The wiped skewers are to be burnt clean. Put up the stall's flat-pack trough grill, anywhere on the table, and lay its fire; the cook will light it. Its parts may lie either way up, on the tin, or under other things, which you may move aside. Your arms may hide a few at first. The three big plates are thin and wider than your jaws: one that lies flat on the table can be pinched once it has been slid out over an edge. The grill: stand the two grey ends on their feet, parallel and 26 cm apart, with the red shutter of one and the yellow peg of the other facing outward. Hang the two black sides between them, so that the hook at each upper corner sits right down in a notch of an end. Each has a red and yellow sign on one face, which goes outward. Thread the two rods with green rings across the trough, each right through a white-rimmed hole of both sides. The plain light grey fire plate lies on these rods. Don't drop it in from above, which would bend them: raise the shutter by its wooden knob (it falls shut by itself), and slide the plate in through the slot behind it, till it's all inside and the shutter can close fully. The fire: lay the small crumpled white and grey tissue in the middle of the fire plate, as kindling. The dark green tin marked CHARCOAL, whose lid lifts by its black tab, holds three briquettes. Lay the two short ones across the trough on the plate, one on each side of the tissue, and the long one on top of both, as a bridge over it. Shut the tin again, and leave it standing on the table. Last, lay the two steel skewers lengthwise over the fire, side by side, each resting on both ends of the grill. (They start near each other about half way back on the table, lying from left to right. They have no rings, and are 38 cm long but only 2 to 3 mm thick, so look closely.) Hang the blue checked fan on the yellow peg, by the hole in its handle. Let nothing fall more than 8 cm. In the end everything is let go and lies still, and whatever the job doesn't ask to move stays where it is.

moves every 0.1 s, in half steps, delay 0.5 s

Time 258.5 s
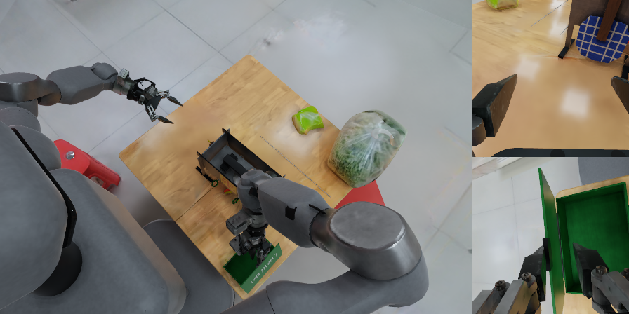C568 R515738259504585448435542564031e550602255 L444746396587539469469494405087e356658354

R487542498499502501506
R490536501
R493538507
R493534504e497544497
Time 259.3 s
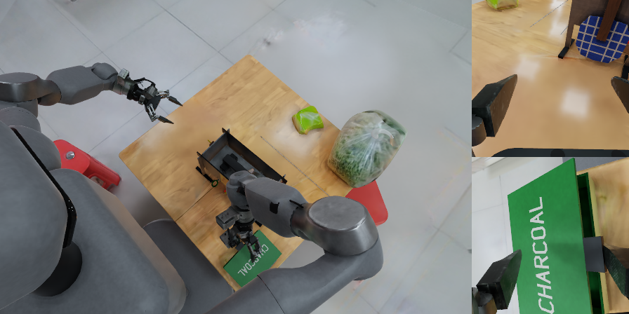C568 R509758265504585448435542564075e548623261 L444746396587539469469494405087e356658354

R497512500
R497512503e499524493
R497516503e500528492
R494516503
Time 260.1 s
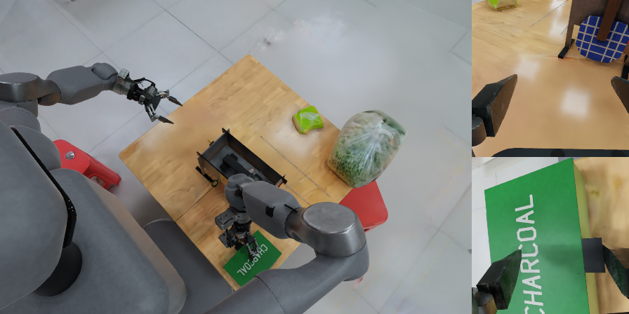C568 R508766265505585448435542563075e547633261 L444746396587539469469494405087e356658354

hold
hold
hold
hold
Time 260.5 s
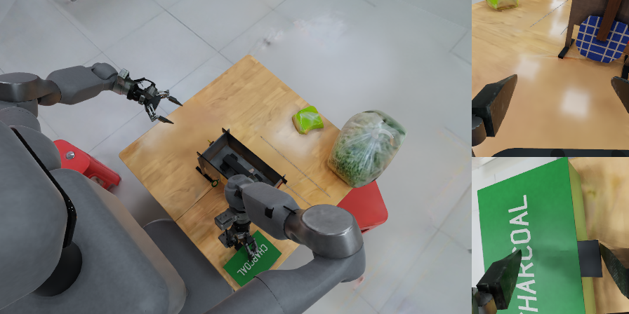C568 R507768266504585448435542564075e547635261 L444746396587539469469494405087e356658354

hold
R499470517
R497438532
R500404533
R502386520
R514390525504510502492
R524400538508522506492
R534406550511530506485
R537406556512534508488e518410451
R537402556512534508487e509404454
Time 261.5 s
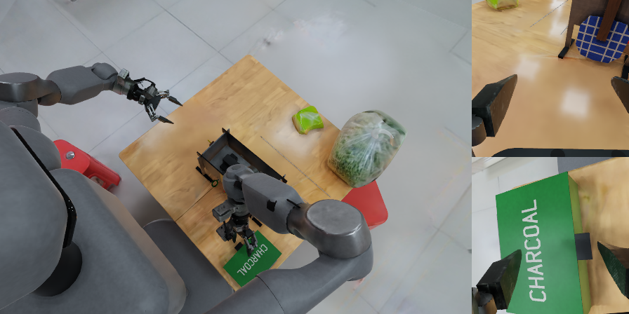C568 R506755269504585447435542563075e548627260 L444746396587539469469494405087e356658354

R547396552512532505492
R544400552511534506487
R541406557511536509490e503440452
R541414560514536509484e498442459
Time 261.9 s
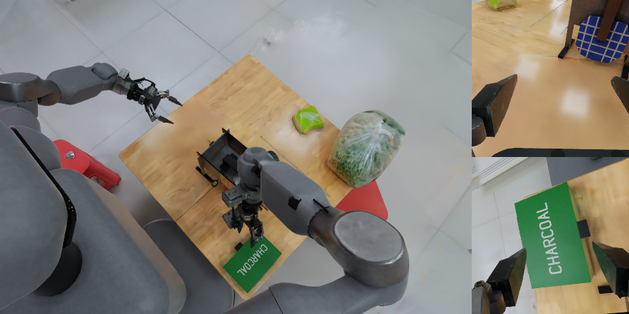C568 R508735276491587451444536575064e553613251 L444746396587539469469494405087e356658354

R548418559512536508488
R545442556511538509484
R544466558512538508487
R540496556511538509484e504498483
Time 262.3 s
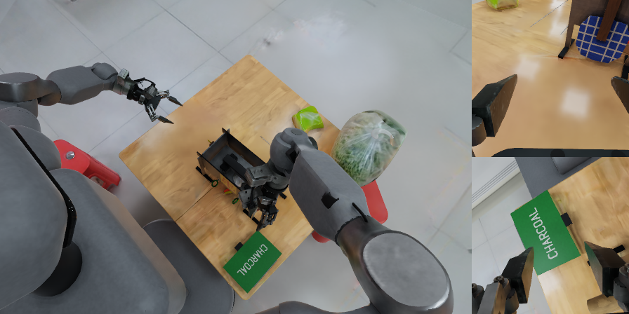C568 R514717285477589460459528587052e555600242 L444746396587539469469494405087e356658354

R538514554511538512489e503508492
R543530548508536509490
R540534547509536510494
R537538547509538510495
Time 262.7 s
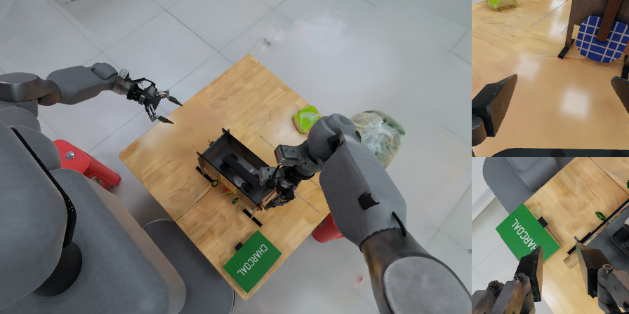C568 R522702298460589477484517597032e556593234 L444746396587539469469494405087e356658354

R537538550509538510500
R534536550511536512500
R537538550509536513500
R539546549508538512500
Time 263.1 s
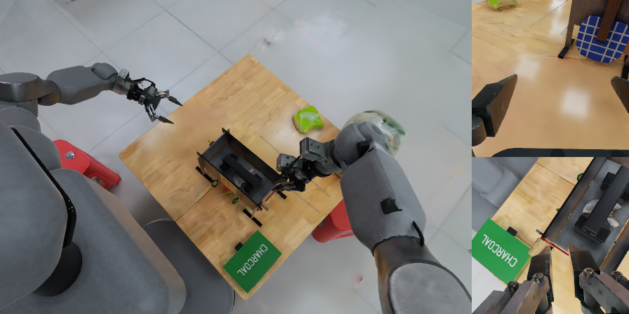C568 R528704310449586497508509599017e557596232 L444746396587539469469494405087e356658354

R537554550509538510500
R533574546511536512500
R533592543508534512500e501588501
R527608533504528510500e497598511
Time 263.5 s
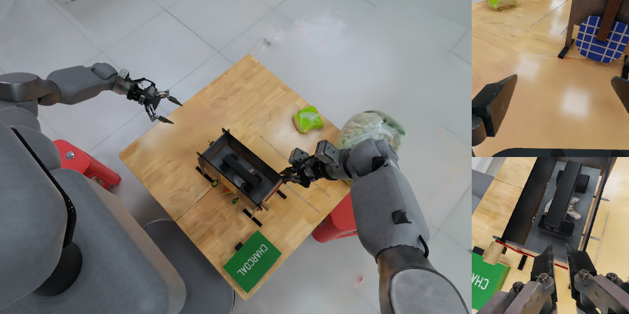C568 R535711321444581517533503594014e559605230 L444746396587539469469494405087e356658354

R518614529505522509500
R508618515503512506500
R504624502500506503500
R501616499
